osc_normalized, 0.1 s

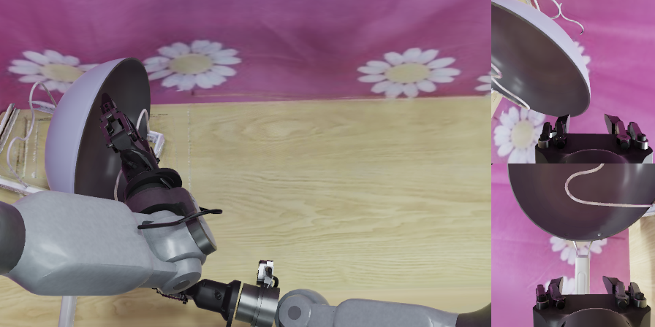R 336 215 163, 31 95 6, 7 3 -100, 64. L 558 197 342, 87 30 -39, 28 35 89, 55. Camera 116 34 1334, 32 -3 -95, -8 -100 0

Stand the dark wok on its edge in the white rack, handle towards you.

[-0.002, 0.011, 0.007, 0.000, 0.000, 0.000, -0.44, 0.003, 0.008, -0.003, 0.000, 0.000, 0.000, -0.25]
